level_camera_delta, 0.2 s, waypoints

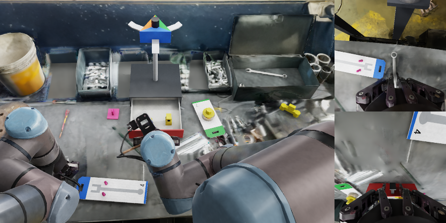R -10 802 472, -2 82 57, -100 0 -4, 44. L -289 813 333, 0 100 0, -99 0 -15, 11. Camera 847, 3 81 59, 100 -3 0

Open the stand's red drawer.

R500486495500500500516 L500500500500500500490
